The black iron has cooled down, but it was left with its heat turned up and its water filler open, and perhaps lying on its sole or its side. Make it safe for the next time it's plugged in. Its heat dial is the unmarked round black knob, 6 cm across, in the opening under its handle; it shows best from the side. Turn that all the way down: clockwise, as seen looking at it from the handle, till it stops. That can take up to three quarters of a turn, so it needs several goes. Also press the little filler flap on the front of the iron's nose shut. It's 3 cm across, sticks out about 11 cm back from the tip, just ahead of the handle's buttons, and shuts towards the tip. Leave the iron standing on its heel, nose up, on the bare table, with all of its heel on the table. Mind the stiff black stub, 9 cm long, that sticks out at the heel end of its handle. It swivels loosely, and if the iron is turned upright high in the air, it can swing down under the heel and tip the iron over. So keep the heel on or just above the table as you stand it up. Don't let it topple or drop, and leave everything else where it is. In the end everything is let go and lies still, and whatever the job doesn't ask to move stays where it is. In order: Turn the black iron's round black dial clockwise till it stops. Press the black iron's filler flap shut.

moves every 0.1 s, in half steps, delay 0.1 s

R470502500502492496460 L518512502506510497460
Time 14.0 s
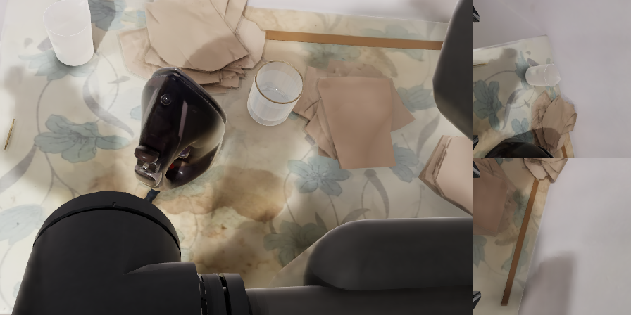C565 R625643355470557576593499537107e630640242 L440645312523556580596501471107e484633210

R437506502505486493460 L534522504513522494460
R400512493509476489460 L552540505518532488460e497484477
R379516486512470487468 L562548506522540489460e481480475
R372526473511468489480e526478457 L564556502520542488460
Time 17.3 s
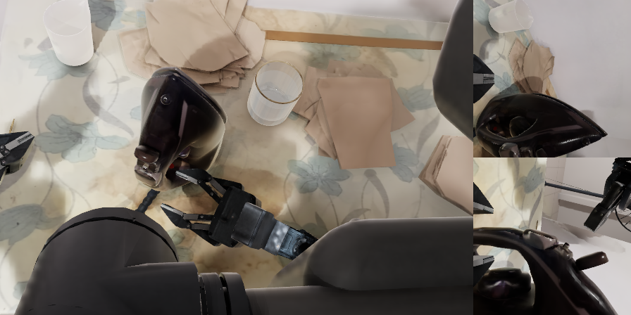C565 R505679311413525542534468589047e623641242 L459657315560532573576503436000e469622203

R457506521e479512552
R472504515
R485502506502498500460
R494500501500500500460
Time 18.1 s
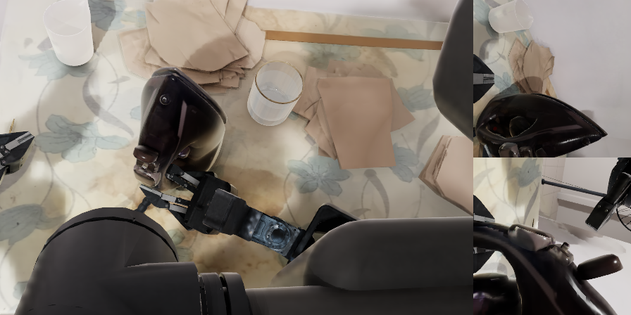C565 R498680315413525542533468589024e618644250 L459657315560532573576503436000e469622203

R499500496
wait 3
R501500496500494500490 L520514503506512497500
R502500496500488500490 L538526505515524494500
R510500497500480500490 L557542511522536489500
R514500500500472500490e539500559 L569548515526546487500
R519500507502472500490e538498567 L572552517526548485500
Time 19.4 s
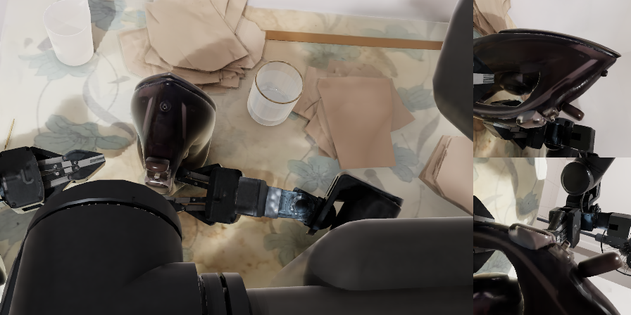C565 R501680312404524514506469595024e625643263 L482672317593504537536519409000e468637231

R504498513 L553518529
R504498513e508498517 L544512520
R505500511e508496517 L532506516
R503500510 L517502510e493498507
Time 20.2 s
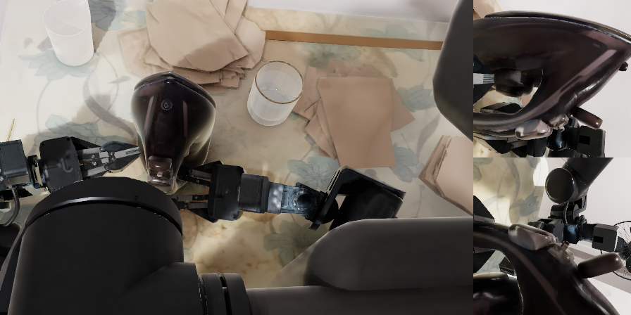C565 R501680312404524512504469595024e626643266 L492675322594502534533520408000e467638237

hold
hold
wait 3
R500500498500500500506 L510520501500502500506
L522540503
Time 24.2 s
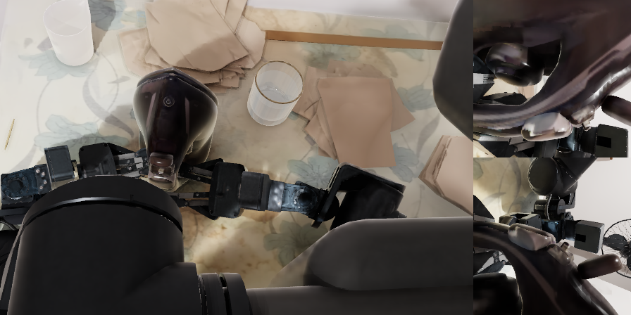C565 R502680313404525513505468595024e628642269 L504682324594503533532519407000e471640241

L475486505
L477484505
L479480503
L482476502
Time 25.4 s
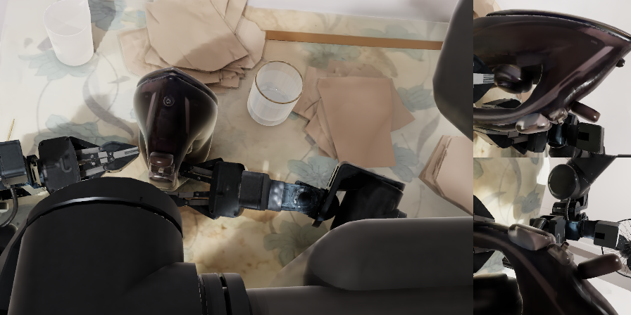C565 R502680314404525513505468595024e629642271 L492675322594502533532521408000e463636238

Le492496503
hold
hold
hold
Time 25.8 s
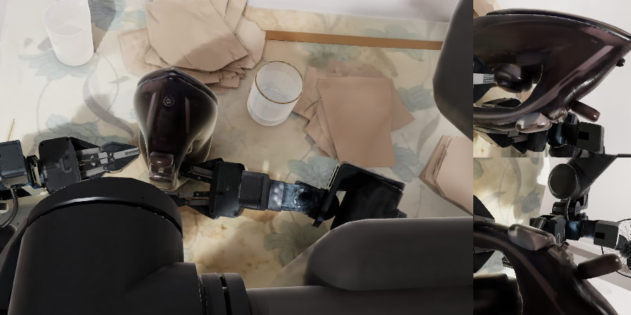C565 R502680314404525513505468595024e629642271 L492675322594502533532521408000e462635237

hold
L494476483500502500500
L488450468
L484430454
L483422445
L500422437
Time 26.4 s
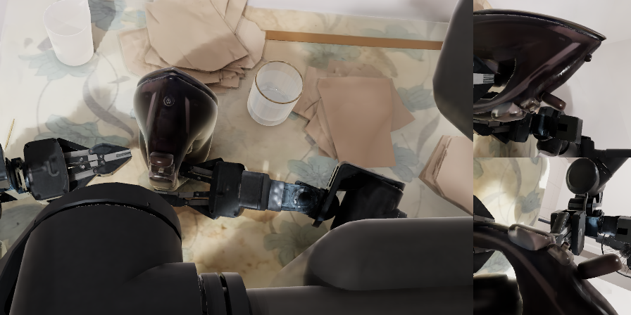C565 R502680314404525513505468595024e629642271 L490664316594502533532521408000e457629227

L517426434
L539432432
L551438436e510450423
L552460472e516478458
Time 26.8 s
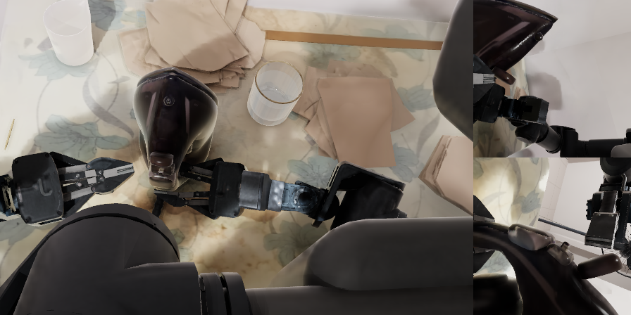C565 R502680314404525513505468595024e629642271 L496648302595503532531521407000e452617212

L547476512
L530484530
L514488534
L506494535
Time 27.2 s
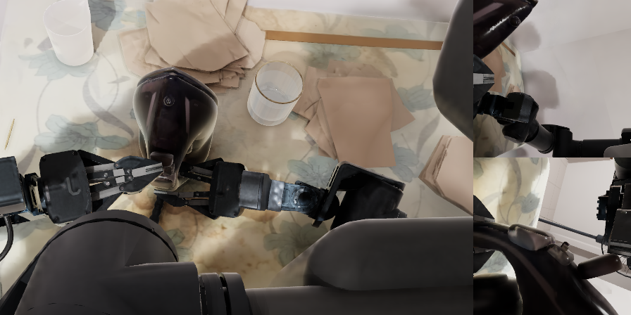C565 R502680314404525513505468595024e629642271 L502645305595503533531520407000e453616210

L506498535
L505504527
L501506520
L500504512
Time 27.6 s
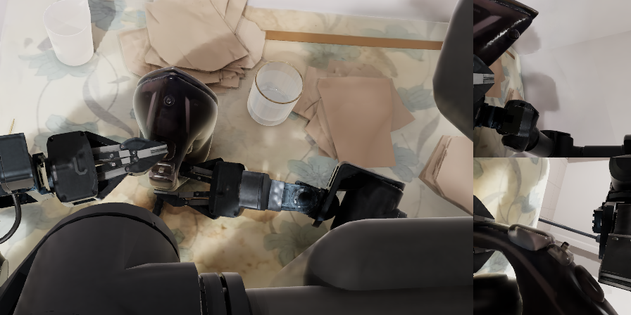C565 R502680314404525513505468595024e629642271 L503645311595502532531520407000e453619214

L501502508
L499502504
L499502504
L499502504
L499502504
L499502504
L499502504
L499502504
L499502504
L499502504
L499502504
L499502504
R500502498500498500504 L497498494498498500504
L492492481
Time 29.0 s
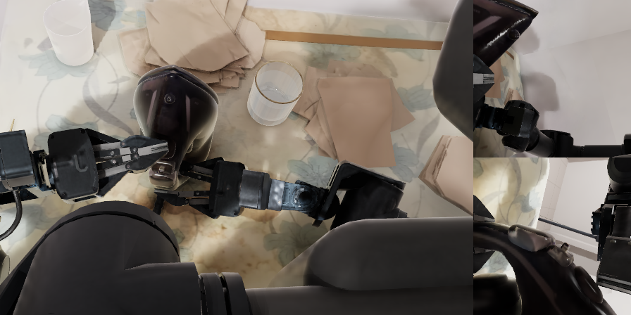C565 R502680314404525513505468595024e629642271 L503645311595502532531520407000e452619214

R500500500500500500522 L471494474
R499500504500502500522 L455498470
R501498506500502500516 L430510479
R501498506 L413516487
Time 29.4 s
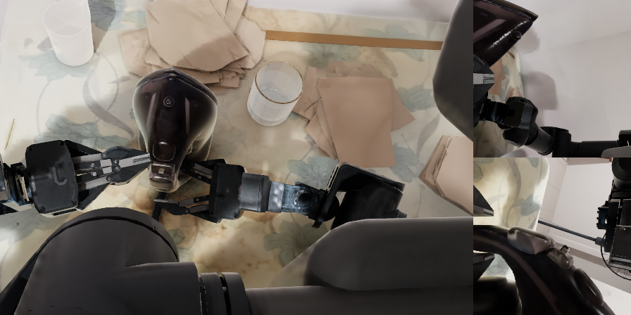C565 R501680312404525512504468595043e629642271 L496644306595502532531520407000e452616211

R518494504 L416518495500498502540
R534492500 L427514501502498502540e496510518
R553486497 L449506502502500500535e498510514
R563478494 L467500504502498500516
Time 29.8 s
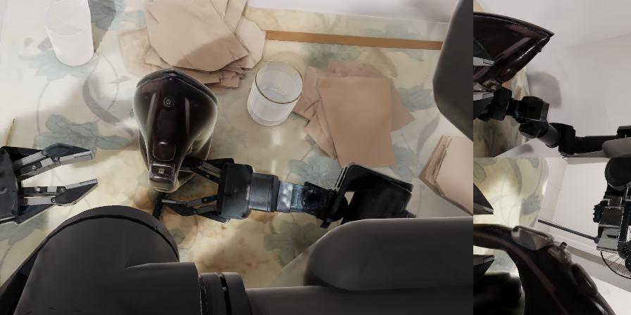C565 R506679312404524513504468595045e633640270 L481647304595502532531520407035e450616213

R565470494 L486500502500498500506
R561468494 L496498503
R547470496 L500498502
R537478497
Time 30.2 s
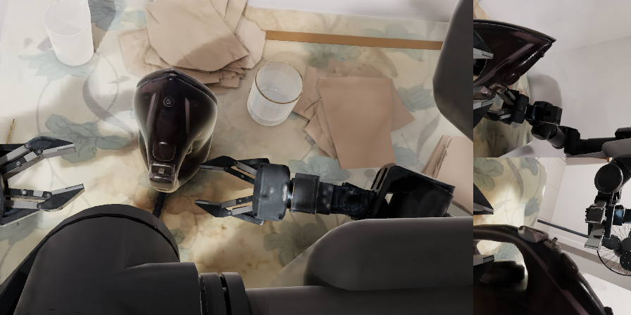C565 R517672311404524513505468595045e644636267 L478648304594502533532520407045e449616214

R520488499
R508498501
hold
hold
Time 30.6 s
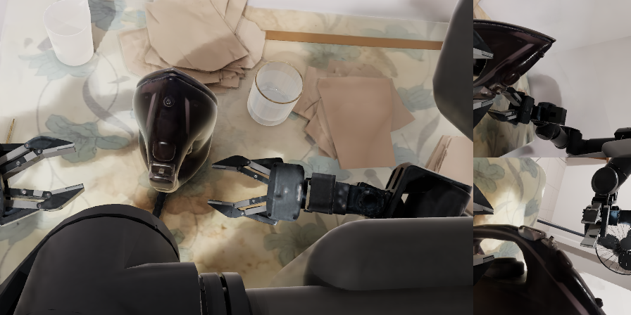C565 R521670310404524513505468595045e648634267 L478647304594502533532520407045e449616214

hold
hold
hold
hold
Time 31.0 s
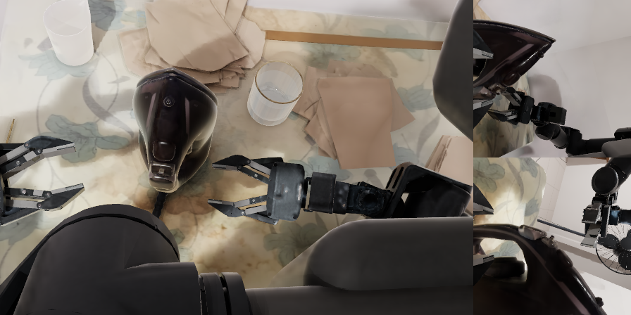C565 R521670311404524513505468595045e648634267 L478647304594502533532520407045e449616214

hold
hold
hold
hold
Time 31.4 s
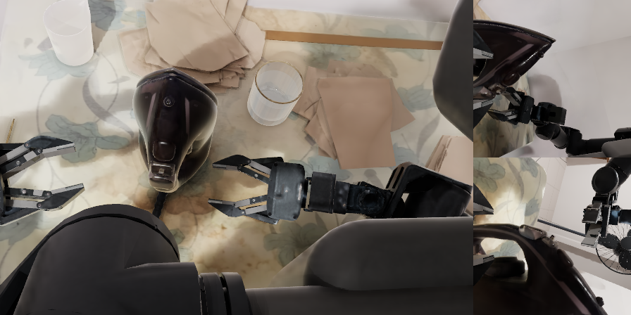C565 R521670311404524513505468595045e648634267 L478647304594502533532520407045e449616214

hold
hold
hold
hold
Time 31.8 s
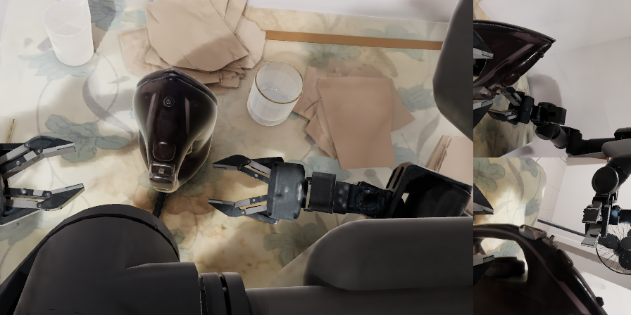C565 R521670311404524513505468595045e648634267 L478647304594502533532520407045e449616214

done
